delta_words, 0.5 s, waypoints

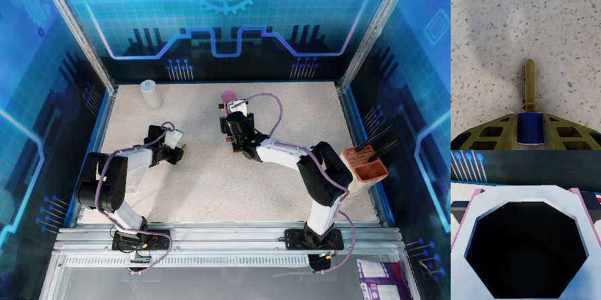R 26 792 596, -14 43 89, 99 -1 16, 73. L -216 925 517, 28 83 48, 88 -2 -48, 18. Camera 951, -1 87 49, 100 2 0

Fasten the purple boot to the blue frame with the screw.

R right 0 tipaway 0 close 12 L right 5 up 22 away 13 tipaway 5 cw 1 close 14
